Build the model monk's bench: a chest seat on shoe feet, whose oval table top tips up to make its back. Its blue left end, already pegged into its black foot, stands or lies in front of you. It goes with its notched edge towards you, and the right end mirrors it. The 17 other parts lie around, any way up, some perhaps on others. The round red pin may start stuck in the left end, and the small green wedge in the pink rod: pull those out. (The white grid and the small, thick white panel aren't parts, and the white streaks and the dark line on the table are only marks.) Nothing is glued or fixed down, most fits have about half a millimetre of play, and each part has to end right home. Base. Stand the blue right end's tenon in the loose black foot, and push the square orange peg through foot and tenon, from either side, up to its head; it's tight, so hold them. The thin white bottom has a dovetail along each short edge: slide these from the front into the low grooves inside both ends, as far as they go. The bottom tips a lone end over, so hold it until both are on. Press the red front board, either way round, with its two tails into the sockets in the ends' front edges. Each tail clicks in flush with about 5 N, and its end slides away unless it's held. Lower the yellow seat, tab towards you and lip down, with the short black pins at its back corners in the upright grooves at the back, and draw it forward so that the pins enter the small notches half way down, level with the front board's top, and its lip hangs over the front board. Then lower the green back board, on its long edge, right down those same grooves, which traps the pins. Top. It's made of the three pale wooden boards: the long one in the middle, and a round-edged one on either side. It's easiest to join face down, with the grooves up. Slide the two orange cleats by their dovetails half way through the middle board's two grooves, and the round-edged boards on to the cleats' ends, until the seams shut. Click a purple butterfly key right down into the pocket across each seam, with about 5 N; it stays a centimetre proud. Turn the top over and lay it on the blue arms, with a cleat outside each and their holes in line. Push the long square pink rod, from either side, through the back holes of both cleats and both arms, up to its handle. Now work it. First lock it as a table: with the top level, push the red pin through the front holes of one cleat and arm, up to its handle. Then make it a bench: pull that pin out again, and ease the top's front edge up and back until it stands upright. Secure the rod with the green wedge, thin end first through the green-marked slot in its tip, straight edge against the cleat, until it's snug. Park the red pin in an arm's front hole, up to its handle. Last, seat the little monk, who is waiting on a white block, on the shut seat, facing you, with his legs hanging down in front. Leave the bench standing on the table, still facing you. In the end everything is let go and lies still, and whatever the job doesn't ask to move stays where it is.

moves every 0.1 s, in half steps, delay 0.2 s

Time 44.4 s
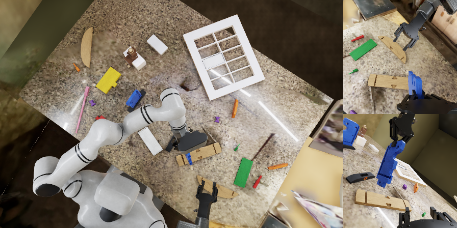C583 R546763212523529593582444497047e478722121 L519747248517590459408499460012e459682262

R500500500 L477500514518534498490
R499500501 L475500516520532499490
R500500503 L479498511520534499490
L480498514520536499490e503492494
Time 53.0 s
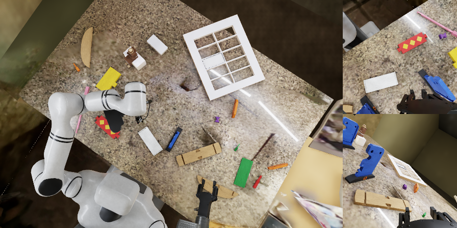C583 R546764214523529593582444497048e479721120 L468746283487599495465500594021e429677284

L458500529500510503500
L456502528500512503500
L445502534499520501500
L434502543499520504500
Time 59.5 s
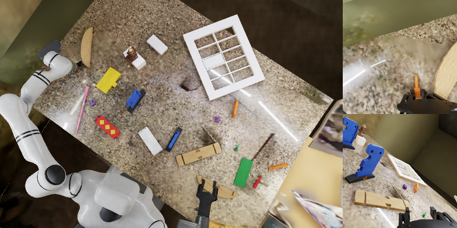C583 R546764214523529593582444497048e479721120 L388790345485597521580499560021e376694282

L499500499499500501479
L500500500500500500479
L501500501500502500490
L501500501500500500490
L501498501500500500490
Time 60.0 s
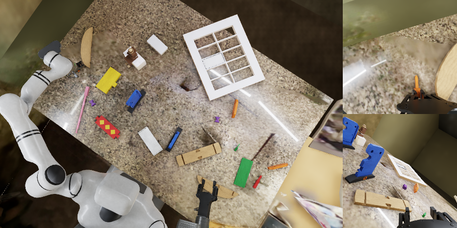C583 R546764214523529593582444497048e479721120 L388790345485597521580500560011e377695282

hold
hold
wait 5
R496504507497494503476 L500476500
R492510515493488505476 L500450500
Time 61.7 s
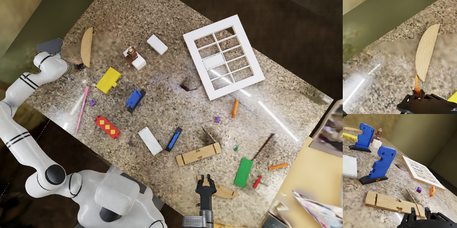C583 R542767220504538592585451517024e497720114 L397772338492597524596500529011e371682277

R490512518492484503500 L541468457500538500490
R488510519492484503500 L541468457500538500490
R493506510493490502500 L523480475500520500490
R493506510493490502500 L524482473500520500490e493496493
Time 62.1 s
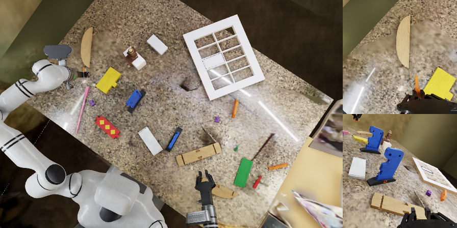C583 R540769224492543590585455529024e509720113 L406765330499597524600501501011e368676274

R489508515493488505500 L536476463500530500490e494494492
R495506512496490502500e532506507 L525486469499522501490
R495508512496490502500 L524486468500520503490
R491508516495488503500 L540478461501530501490
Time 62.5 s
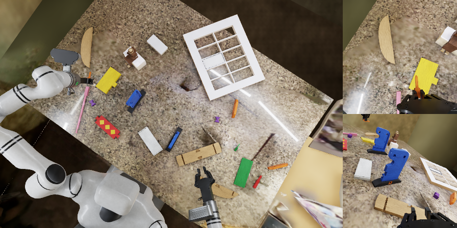C583 R538770226485546587583459537024e518719114 L413761323504597524599501483011e367674272

R492506512496490502500 L534480471501524499490
R493506510493490502500 L529482470500522500490
R491510513492488503500 L539478460500530500490
R495506512496490502500 L534482468500524500490
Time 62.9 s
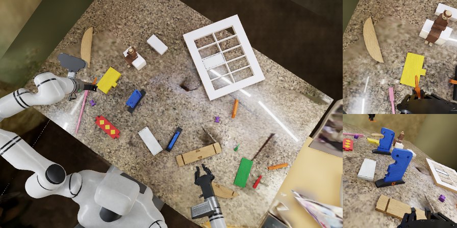C583 R537772229478549584582462543024e525720116 L419757316507597523594501466011e367672271

R492506512495492503500 L529484470500522500490
R489506515493490505500 L540482458500530500490
R494504513494490500500 L535484467501524499490
R494506513494490500500 L532484467501524499490
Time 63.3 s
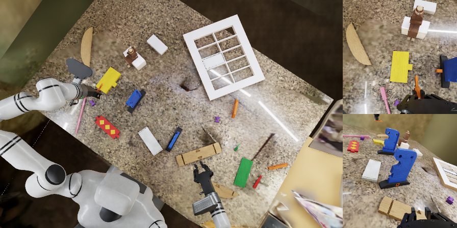C583 R535773232471551581580467550024e533719119 L426754309511597521586501449011e368671271

R489508515493488502500 L540482458501530499490
R493506510495490503500 L535486467500522500490e511510512
R494506513495490503500 L535488467500524500490e515514519
R491508516492488503500 L546488455499532499490
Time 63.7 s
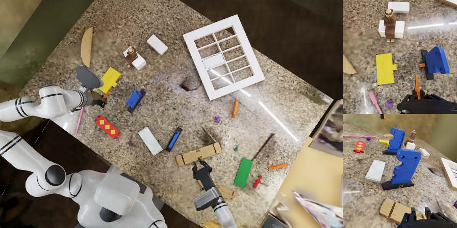C583 R533774235464554576577470557024e540719124 L434751301516597518575501434011e369670272

R494504513494490500500 L538490464500524497490
R492504512494490500500 L539492465501524499490
R488508513492488503500 L549492458501532499490
R494504513496492502500 L541494467500524497490
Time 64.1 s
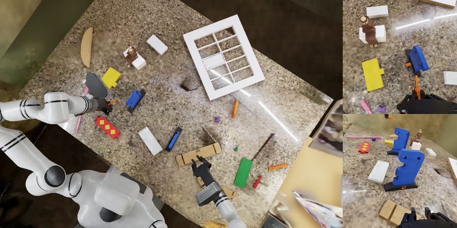C583 R531775237458557571573474563024e547719129 L441749294519597515562500421011e373672275

R492504515496492502500 L539498468499524499490
R488508516492488503500 L550502462499532499490
R494504513493490502500 L544502469498524496490
R492502515493492502500 L542510474499524499490
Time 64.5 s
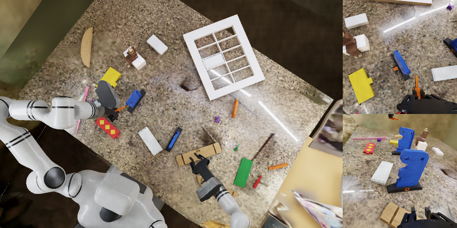C583 R529777240452558565569479569024e552719135 L449748286522597511545500411011e378673279

R488506516492490503500 L554520470500532500490e551536533
R492502515496490502500 L544514475499524499490e540532525
R492504515496492502500 L541522478499524499490
R485506516492490503500 L550532480500530497490
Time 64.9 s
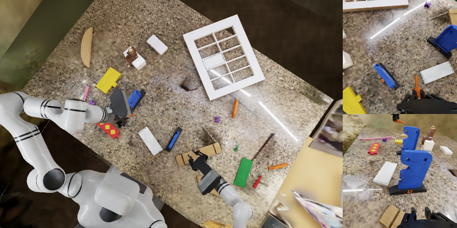C583 R527778243447561559565484574024e557719143 L458750281525597506527499404011e386678284

R488504513495490503500 L544526478499522499490
R489504515496490502500 L544530481499522499490
R487508515492490503500 L551538482500530500490
R488504516495492503500 L544534481499524499490
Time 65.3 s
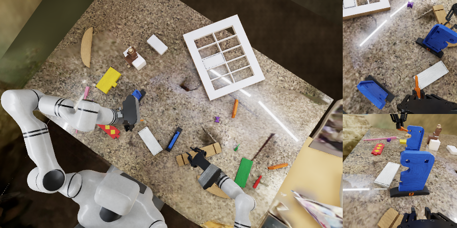C583 R525779246442562553560489579024e561719150 L466756277526597502509499400011e394683287

R487504515495492503500 L546534479499522499490
R482508514492490503500 L549544482499526499490
R487506515493490502500 L546538482499524499490
R485508514496490502500 L544540481499524499490
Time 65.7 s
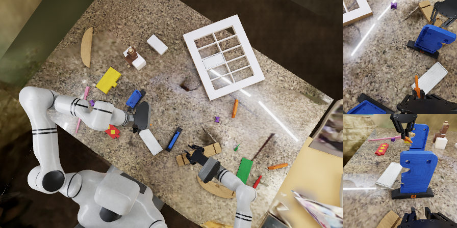C583 R523780248438563546555494583024e563720158 L475763274525597497490500400011e403689289

R482512514493490502500 L548548479500528500490
R482510511493492502500 L543544479500522500490
R488506511 L543544479499524499490e544542493
R492508506 L539546481499526499490e541544491
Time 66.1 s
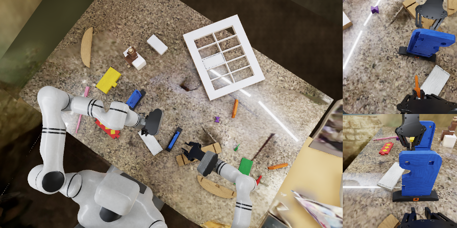C583 R519782251434564539550499587024e564721166 L484772271524597493472500404011e412696290

R495508503 L531546480500520500490
R497504503 L519528488500512500490
R496504502 L518520489499508499490
R495506503 L517522493500506500490
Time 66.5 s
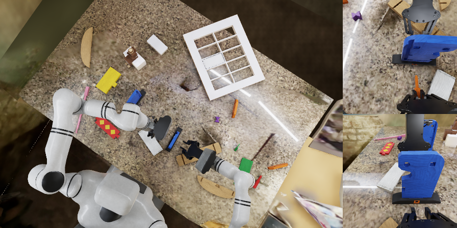C583 R518783252433564537549500587024e564722169 L490781268523597489457500410011e419702288

R495506503 L515524492500506500490
R495504503 L515518492500506500490
R497502503 L510512495
R497502503 L508510497
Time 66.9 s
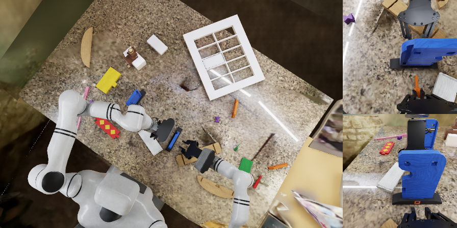C583 R517784252433565537549500587024e564722169 L493785267522597488452500412011e422705287

R497504503 L507512498
R496504502 L507514495
R496504502 L507514495
R495504503 L505512497
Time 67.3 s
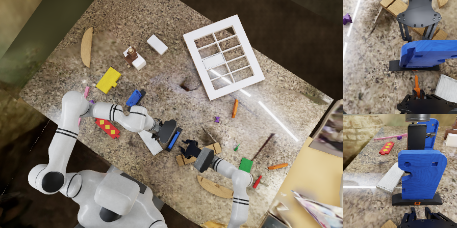C583 R516785253433564537549500587024e563723170 L494787266522597488451500413011e424706286

R497504503 L503508500
L501504501
hold
hold
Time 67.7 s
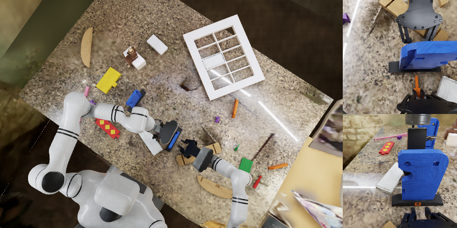C583 R516785253433564537549500587024e563723170 L495789266522597488451500413011e425707286

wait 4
R496504502
R493506505
R492506503
R492506506
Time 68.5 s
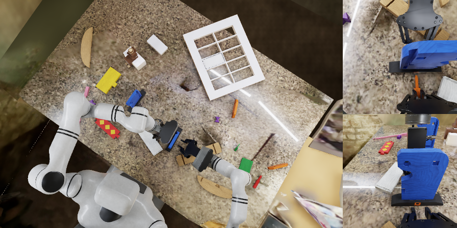C583 R515786254434565537549500587024e563723170 L495789266522597488451500413011e424707286

R490508505
R490506505
R492506503
R490506505
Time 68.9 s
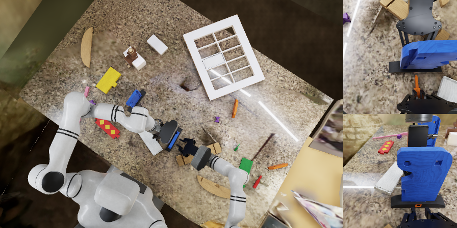C583 R514788255434565537549500587024e562725171 L495789266522597488451500413011e424707286

R492506506
R495502503
hold
hold
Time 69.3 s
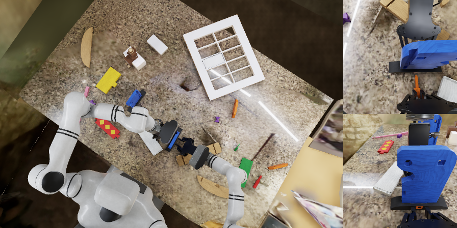C583 R512789255433565537549500587024e562725172 L495789266522597488451500413011e425707286

hold
L503500497
L505500497
L505498497
L508498497501500499490
L507498498
L504498496
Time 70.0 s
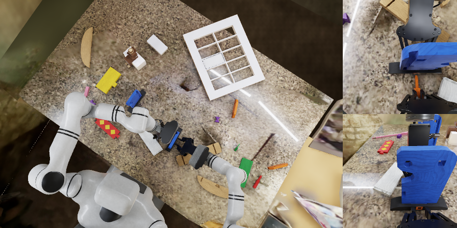C583 R512789256433565537549500587024e562725172 L496789265522597488452500412011e425707286

L503498497
L505498497
L505498497
L505498497
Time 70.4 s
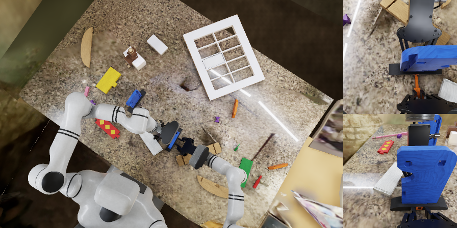C583 R512789255433565537549500587024e562725172 L497789265523597488452501412011e426707286

L505498497
L505498497
L507498498
L508498497
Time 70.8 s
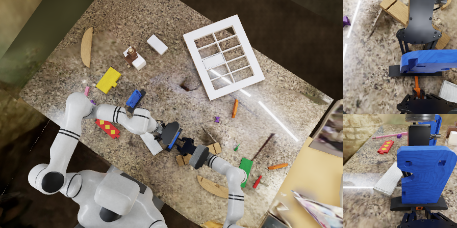C583 R512789255433565537549500587024e562725172 L497789264523597488452501413011e426707285

L510498495
L511500494
L511500494
L511498494
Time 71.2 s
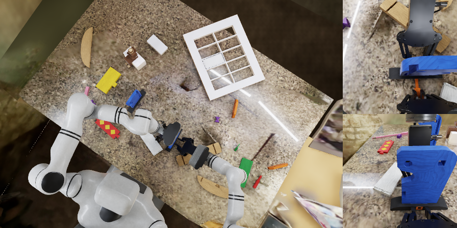C583 R512789255433565537549500587024e562725172 L499789264523597488452501412011e428707285

L510498495
L508498494
L509498492
L511500494
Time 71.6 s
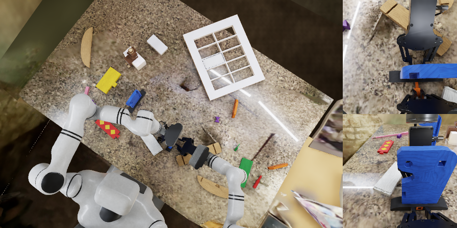C583 R512789255433565537549500587024e562725172 L501789263523597488452501412011e430707284

L511500494
L508498494
L508498494
L511498494
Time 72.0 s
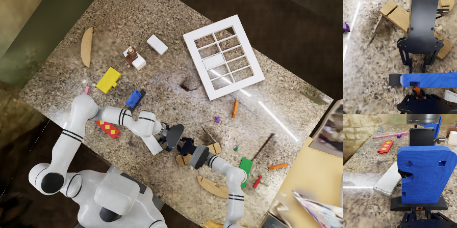C583 R512789255433565537549500587024e562725172 L502789262523597488452501412011e431707283

L507500495
L503500497
L503498497
L503498497
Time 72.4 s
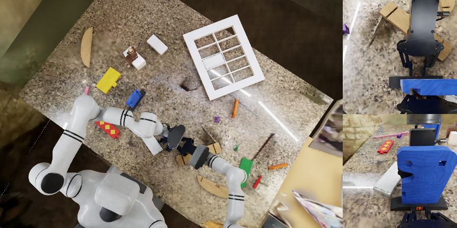C583 R512789255433565537549500587024e562725172 L503789261523597488452501412011e433707283

L503498497
L503498497
L503498497
L503498497
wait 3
L501500499499502499514
L501500499499502499510
L501500499499498499507
hold
hold
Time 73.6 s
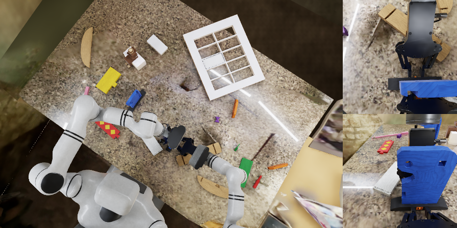C583 R512789255434565537549500587024e562725172 L504789261523597488451501413020e433707283

hold
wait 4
R516484491 L495476506
R533468481 L488452508
R540448485492502491500 L480440520502488504500
